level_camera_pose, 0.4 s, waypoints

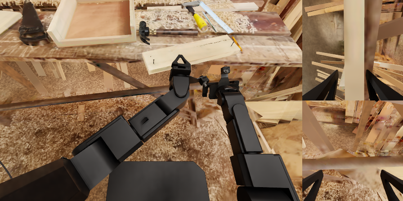R 303 524 383, 10 56 83, 99 -14 -2, 99. L 110 397 406, 10 0 99, 0 100 0, 47. Base. Camera 412, -1 87 49, 100 1 0
R576631346510556583599486498099 L528599351510500599500600500047 B500500500

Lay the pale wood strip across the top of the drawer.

R576631346510556583599486497099 L528599352510501600500600499000
